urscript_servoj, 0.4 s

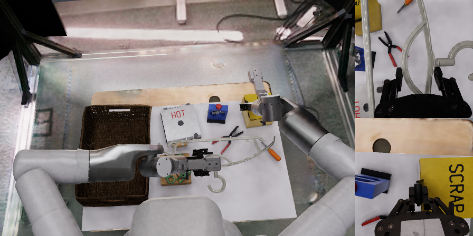R joints 71 55 -91 -85 110 36 -31, 548 -294 119, 50 6 -87, 8 -100 -3, 12. L joints -81 30 110 -116 -57 30 4, 318 -113 172, 21 -69 -70, -95 2 -31, 50. Camera 14 -5 1238, 41 -1 -91, -7 -100 -2
servoj([1.2468, 0.9648, -1.5930, -1.4906, 1.9164, 0.6268, -0.5434]) # right
rq_move(213) # right
servoj([-1.4192, 0.5171, 1.9142, -2.0268, -0.9886, 0.5231, 0.0659]) # left
rq_move(73) # left

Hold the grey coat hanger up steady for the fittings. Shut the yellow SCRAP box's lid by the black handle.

servoj([1.2166, 0.9370, -1.5868, -1.4829, 1.9015, 0.6070, -0.5693]) # right
rq_move(255) # right
servoj([-1.5138, 0.7341, 1.9841, -2.0726, -0.7489, 0.2932, -0.2091]) # left
rq_move(222) # left
